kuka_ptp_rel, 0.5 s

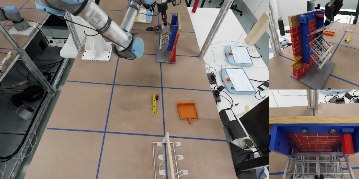R joints 40 -25 89 -108 98 64, 596 2 317, 34 -2 -94, -6 -100 0, 6. L joints -49 -96 -100 -177 -113 -24, 498 282 276, 41 -76 -50, -88 -47 0, 21. Camera 403 -1124 972, -2 58 -82, 100 6 1

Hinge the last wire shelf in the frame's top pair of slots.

R: PTP_REL {A1 0.19, A2 0.03, A3 -0.65, A4 0.60, A5 0.13, A6 -0.13}
R: GRIP(0.1)
L: GRIP(20.6)
